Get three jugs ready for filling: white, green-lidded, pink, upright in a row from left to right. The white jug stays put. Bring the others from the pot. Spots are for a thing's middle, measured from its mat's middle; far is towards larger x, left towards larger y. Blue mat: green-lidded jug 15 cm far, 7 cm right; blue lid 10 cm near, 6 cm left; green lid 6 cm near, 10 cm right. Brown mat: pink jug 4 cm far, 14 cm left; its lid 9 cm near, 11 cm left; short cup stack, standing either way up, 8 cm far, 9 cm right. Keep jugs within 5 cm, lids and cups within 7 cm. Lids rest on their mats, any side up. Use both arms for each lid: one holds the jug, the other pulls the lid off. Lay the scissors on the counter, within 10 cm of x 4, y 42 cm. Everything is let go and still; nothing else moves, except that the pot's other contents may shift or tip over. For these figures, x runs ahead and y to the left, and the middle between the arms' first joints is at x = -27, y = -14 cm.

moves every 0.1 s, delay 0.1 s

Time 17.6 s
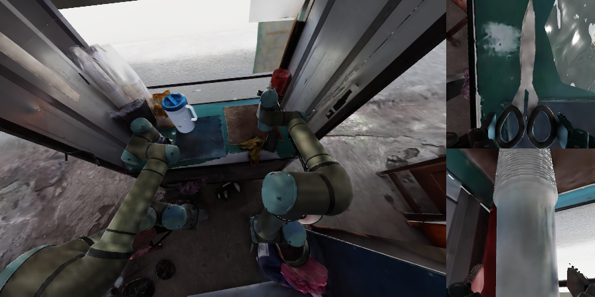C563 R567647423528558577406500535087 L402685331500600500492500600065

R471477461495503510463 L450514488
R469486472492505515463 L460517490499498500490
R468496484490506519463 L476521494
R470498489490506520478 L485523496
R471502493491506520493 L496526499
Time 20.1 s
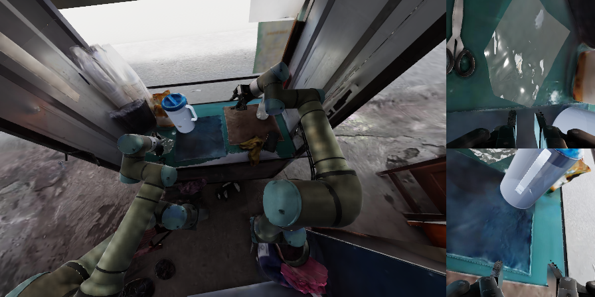C563 R503641396435572524484456588050 L398666345486585551485447584022

R473503495490506519500 L522477524520498504500
R472503495490507519500 L523477524520498504500
R472503495490506519500 L522477524520497504500
R471504494490506520500 L523477524521497504500
R471503495490506520500 L522477524521497504500
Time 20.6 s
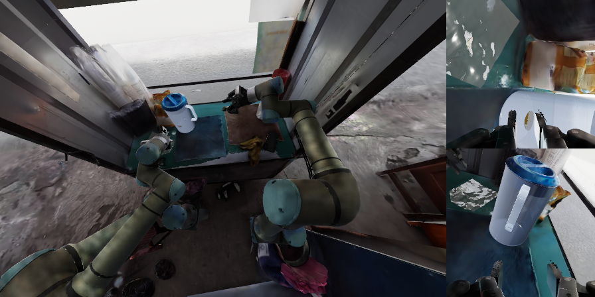C563 R490641393418553522505469595050 L408655356478563575487422561022

R469503495490506519500 L523478524520497505500
R468503496490506519500 L523478523520497505500
R464504496490505519500 L523478523520498505500
R461505496489506520500 L522478523521498504500
R450506499491505517500 L523478524520498505500
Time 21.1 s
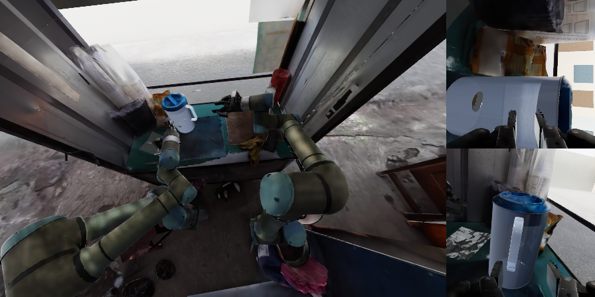C563 R476641391407530524521488597050 L418644367470533590492406532022

R442507503492504514500 L523478523520497505500
R440507508496502507500 L515486515512498503500
R445507510497501503500 L507495507505499501500
R467505507
R486504503
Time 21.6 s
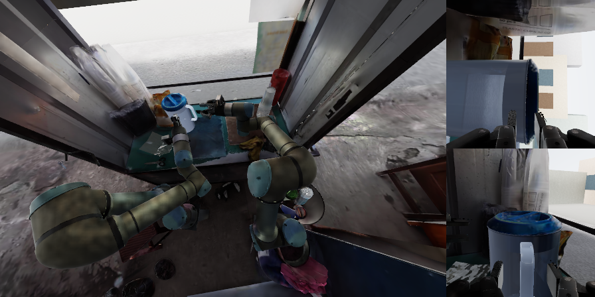C563 R451643392405517526526500597050 L424638374466512593496401512022

R501503500
R501502500
hold
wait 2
R489502505
R477504510
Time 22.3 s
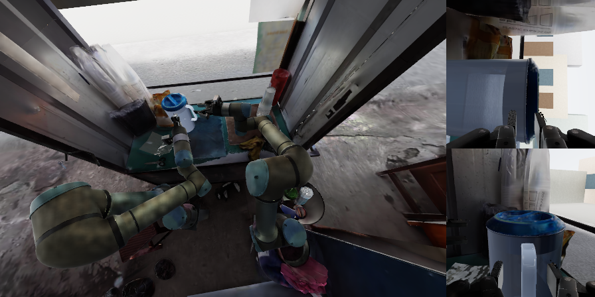C563 R449643393405517526526500596050 L424638374466512593496401512022

R470506512
R474506510
R478506507 L497500508
R478506506 L495500517
R486505504 L492500524
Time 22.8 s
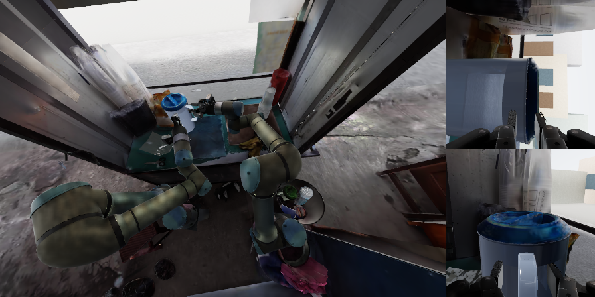C563 R438645397405517526526500596050 L424638375467512593496401512022

R493502502 L493500524
R500501500500499500460 L495500515
R500501500500499500460 L497500506
R500501500500500500460
R500502501500500500465
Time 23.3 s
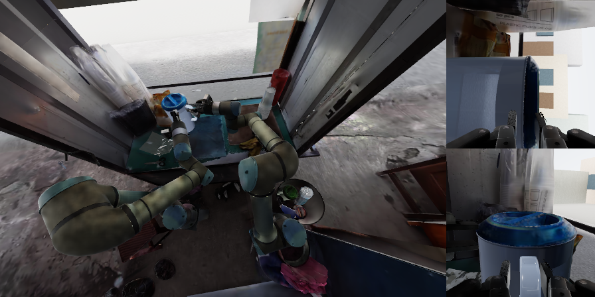C563 R436645397405517525525500597022 L422638383467512593496401512022

R500502501500500500478
R499502500500500500478
R500502501500500500478
R500502501
R499502501
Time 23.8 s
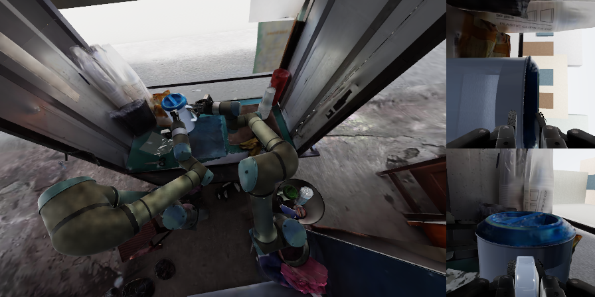C563 R436645397405517525526500597022 L421638382467512593496401512022

R500502501
R500502501
R500502500
R500502500
R500502500
R500502500
R500502500
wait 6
R500502500
R500502500
R500502500
R500502500
R500502500
R500502500
R500502500
R500502500
R500506500
R500506500
R500506500
R499506501
R499506501
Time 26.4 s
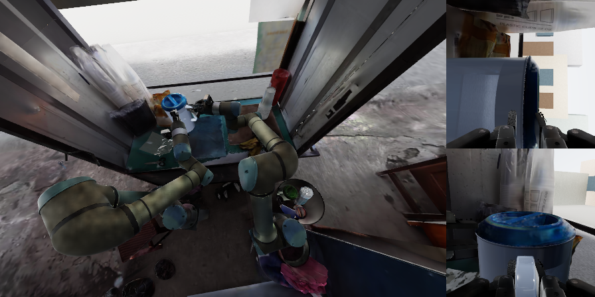C563 R436645397405517525525499597022 L421638382467512593496401512022

R499507501
R499507501
R499507501
R499507501
R499507501
R499507501
R499507501
R499508501
R499508501
R499508501 L500500501
R499508501 L500500502
R499508501 L500500503
R499508501 L500500503
R499508501 L500500503
R499508501 L499500503
R499508501 L500500503
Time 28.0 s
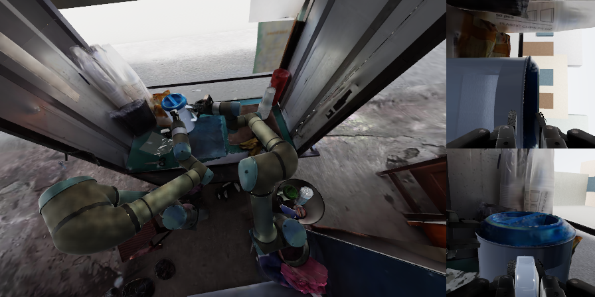C563 R436645397405516525525499597022 L421638383467512593496401512022

R499508501 L499500503
R499508501 L500500503
R499508500 L500500500
R499508500 L500500500
R499508500 L500500499
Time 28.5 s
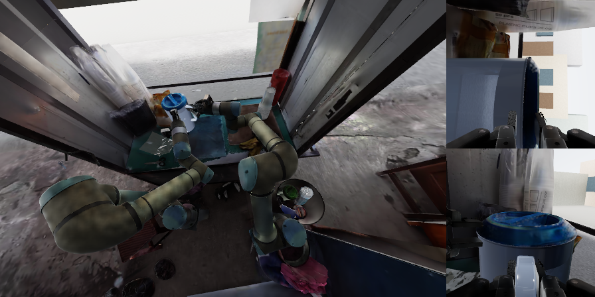C563 R436645397405516526526498597022 L421638384467512593496401512022

R499507501
R499507501
R499507501 L500499501
R499508501 L500498502
R499508500 L500495502
R499508500 L500492501
R499508500 L500489500
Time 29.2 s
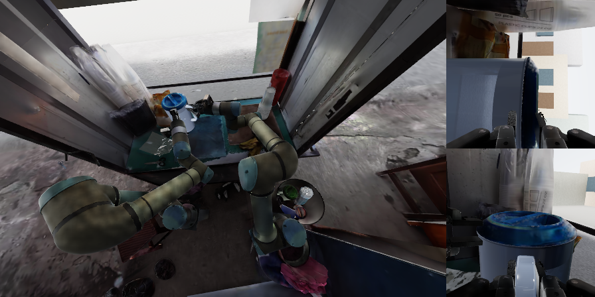C563 R436645397405516526526498597022 L421637384467513593496401512022

R499507500 L499488501
R499507500 L499489501
R499507500 L499488501
R499507500 L499488502
R499507501 L499490503
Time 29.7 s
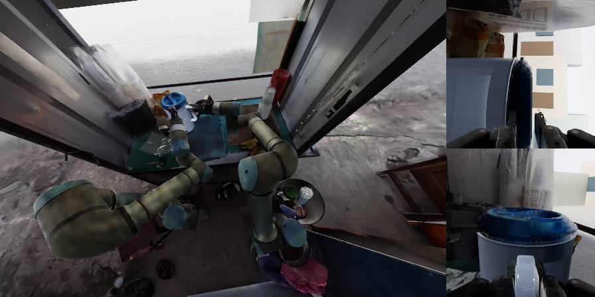C563 R436645397405516525526499597022 L420633385467513593496401512022

R499507501 L499493505
R499507501 L499495506
R499507500 L499498505500500500478
R499507500 L500500502500500500478
R499507500 L500502500500500500478
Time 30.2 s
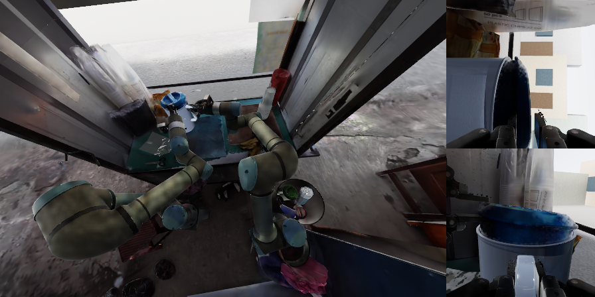C563 R436646397405516525525499597022 L420630386467512593496401512008

R499507501 L500502500500500500492
R499507501 L500501500500500500492
R499507501 L500501501500500500492
R499508501 L500498500505500502492
R499508501 L501495500509500504492
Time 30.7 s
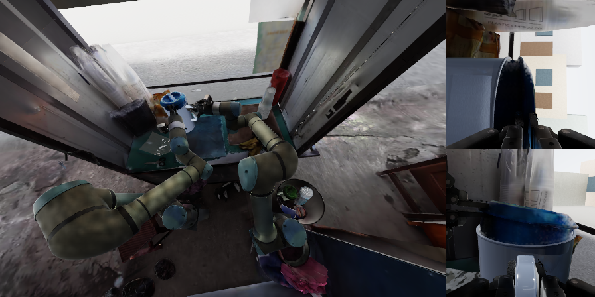C563 R436646397405517525525499597022 L420630386467512594496401511008

R499508501 L501491499512500505492
R499508501 L501489499511500504492
R499508501 L501486499508500502492
R499508501 L501486500504500501492
R499508501 L501490501
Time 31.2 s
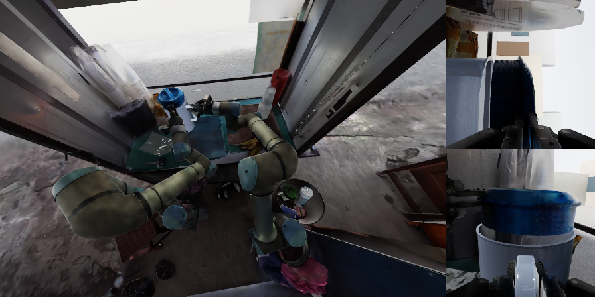C563 R436646397405516525525499597022 L420626386466496594502400496008

R499508501 L500495501
R499508501
R499508501
R499508501
R499508501
R499508501
R499508501
R499508501498500500518 L497499487499508500492
R499508501498500500518 L493499475499516501492
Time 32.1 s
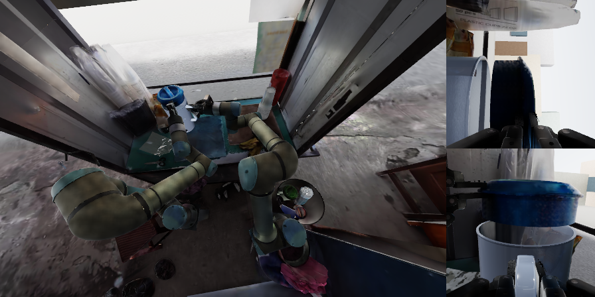C563 R436646397405516525525499597022 L420624386467495594502400495008

R517505495498500500518 L490498465498522500492
R536498490499500499512 L491499466498521500492
R554491480497503497500 L491498465497521500492
R557489475494506495500 L490499465498521500492
R553491469490510492500 L490499465498522500492
